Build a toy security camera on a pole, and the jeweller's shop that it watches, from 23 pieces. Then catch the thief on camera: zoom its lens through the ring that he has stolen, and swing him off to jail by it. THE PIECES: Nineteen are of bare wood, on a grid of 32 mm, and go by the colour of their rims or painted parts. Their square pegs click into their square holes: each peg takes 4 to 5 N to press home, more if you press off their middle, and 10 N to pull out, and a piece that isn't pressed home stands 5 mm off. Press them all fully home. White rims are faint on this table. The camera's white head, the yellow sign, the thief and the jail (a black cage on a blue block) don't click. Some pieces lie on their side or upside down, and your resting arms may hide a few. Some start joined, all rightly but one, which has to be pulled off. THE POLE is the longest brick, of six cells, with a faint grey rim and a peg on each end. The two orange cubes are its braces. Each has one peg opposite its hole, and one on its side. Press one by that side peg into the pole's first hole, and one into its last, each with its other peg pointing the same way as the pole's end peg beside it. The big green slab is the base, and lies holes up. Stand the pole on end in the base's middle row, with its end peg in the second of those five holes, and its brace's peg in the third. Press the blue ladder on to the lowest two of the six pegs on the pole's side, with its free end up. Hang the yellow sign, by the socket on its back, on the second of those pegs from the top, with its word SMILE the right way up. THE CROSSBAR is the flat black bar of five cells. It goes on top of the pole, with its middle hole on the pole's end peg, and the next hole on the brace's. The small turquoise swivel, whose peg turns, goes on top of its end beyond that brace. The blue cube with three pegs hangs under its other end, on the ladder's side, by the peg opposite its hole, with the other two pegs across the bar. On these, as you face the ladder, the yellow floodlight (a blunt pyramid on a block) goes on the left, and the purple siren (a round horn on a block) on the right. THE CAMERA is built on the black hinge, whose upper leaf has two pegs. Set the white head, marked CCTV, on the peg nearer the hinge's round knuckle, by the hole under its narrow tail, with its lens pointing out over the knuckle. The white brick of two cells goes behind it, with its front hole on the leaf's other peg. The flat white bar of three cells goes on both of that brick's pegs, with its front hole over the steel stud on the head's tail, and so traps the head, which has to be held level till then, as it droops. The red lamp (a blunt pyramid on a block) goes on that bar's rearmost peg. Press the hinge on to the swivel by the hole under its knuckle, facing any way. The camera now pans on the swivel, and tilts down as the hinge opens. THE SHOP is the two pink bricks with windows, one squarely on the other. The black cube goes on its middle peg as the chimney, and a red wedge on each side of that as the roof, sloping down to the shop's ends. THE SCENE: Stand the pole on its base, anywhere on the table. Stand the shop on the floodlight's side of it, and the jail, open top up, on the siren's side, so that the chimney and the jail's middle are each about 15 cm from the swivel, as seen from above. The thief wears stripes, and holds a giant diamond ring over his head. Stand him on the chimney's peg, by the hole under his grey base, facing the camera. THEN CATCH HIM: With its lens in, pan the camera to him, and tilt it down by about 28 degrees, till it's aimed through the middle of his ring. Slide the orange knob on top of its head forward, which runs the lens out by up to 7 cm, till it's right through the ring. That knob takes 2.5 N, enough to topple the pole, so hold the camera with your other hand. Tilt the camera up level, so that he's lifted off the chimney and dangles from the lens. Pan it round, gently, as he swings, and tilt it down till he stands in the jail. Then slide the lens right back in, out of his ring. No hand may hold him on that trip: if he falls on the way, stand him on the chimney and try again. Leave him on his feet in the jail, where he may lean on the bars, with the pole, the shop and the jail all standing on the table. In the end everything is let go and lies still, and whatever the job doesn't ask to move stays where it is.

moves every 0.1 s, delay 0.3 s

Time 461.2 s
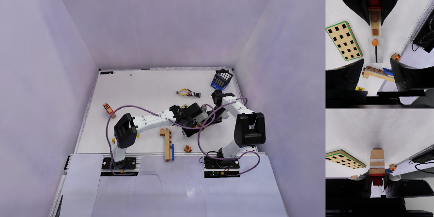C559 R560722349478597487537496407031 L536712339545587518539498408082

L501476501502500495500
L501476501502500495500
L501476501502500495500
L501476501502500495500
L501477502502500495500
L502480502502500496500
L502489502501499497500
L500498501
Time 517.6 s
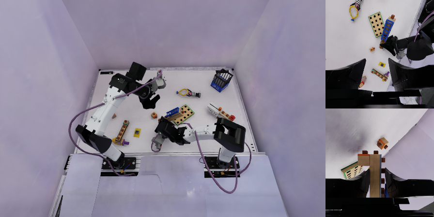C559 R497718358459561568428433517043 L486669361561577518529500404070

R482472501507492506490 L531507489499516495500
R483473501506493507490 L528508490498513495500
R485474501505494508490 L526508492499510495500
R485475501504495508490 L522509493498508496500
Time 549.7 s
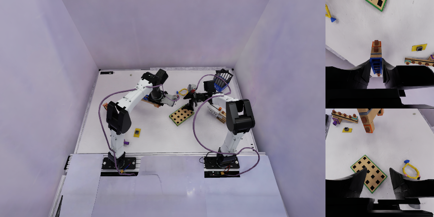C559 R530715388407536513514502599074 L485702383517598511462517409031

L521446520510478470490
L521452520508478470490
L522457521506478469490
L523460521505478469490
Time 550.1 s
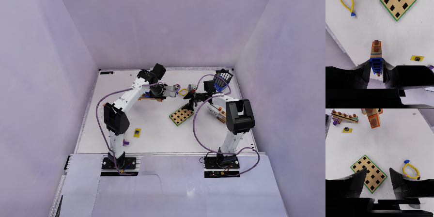C559 R530715388407536513514502599074 L488695388530593522486527405031

L523462521504479469490
L523465520503480469490
L523468519501481469490
L523468518500482468490
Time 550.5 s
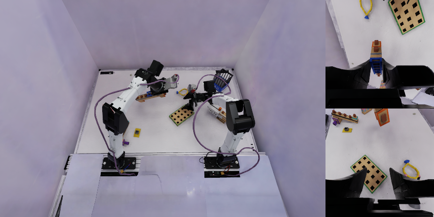C559 R530715388407536513514502599074 L492692394540586531513528405031

L523465519500482468490
L524464519500483467490
R507502491495502499494 L524463519500484467490
R513503482490503498494 L523463519500485467490
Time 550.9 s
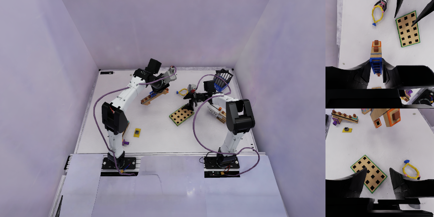C559 R530715388407536513514502599074 L495691398549579537538519409031

R521505470484505496495 L522460518500487468490
R523504462481506496500 L521458517501489469490
R522502458482505495500 L519458514502492472490
R517501461485504496500 L518460511502494475490
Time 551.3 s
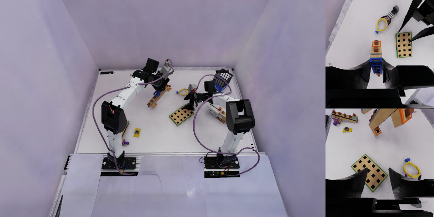C559 R531716387408537513516506599069 L498691403557571542557503418031

R514502465487503496500 L516461509503496478490
R512504468488503496500 L515462507504498480490
R511504472490502496500 L513464506505499483490
R510503476492502496500 L511466505505500485490
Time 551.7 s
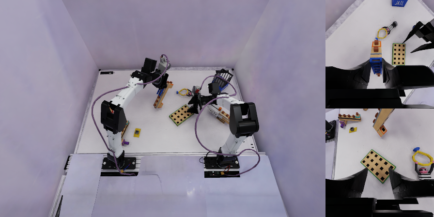C559 R537715380409540512521519596068 L500689406562564546566490425031

R509503479493502496500 L510466505506500486490
R508504479494502496500 L510466504506501486490
R508504480494502496500 L509467504506501486490
R508504480494502496500 L509467504506501487490
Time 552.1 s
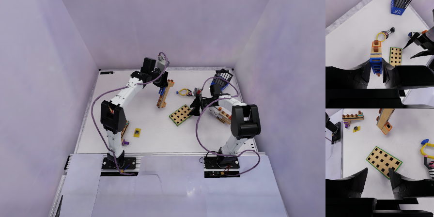C559 R539715374410542509523528593068 L502687408565559548569481430031

R507503483496501496500 L509466504507502488490
R506503486497501496500 L509466503507502489490
R504503488498500496500 L508468502507503490490
R504503489499500497500 L508468502508503490490
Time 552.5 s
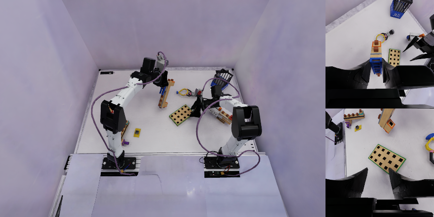C559 R541716371410543509525533591068 L503687408566557548570477432031

R504503490499500497500 L508468502508503491490
R504502491 L507468502508503491490
R504502491 L507468502508503491490
R504502491 L507468502508503491490
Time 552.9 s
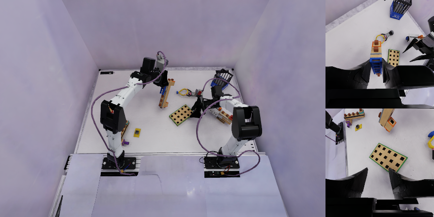C559 R541716370411544508525534591068 L503687409567557549570476433031

R503502492 L507469502508504491490
R503502492 L507469502508504491490
R503502492 L507468502508503491490
R503502492 L507469502508503491490
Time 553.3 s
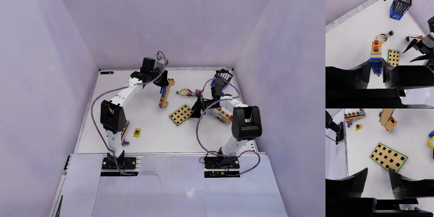C559 R541716369411544508525534591068 L503687409567557549570476433031

R503502492 L508469502508503491490
R503502492 L507469502508503492490
R502501494 L507469501508503492490
R501501497 L507469501508503492490
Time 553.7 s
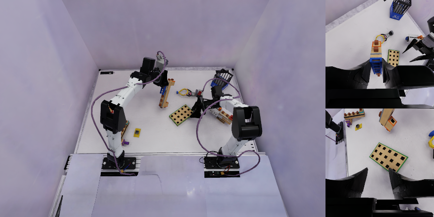C559 R541716369411545508525534591068 L503687409567556549570476433031

R501502498 L507469501508504492490
R501502498 L507469501508503492490
R501502498 L507469501508503492490
R501502498 L507469501508504492490
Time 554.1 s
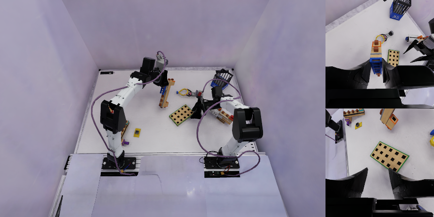C559 R542716368412546508526534591068 L503686409567556549570475433031

R500502498 L507469501508504492490
R500501499 L507469501508503492490
R500501499 L507469501508503492490
L507469501508503492490
L507469501508504492490
L507469502508503492490
L507470501508503492490
L506471502508503493490
R506500485494502499500 L507469504505500488490
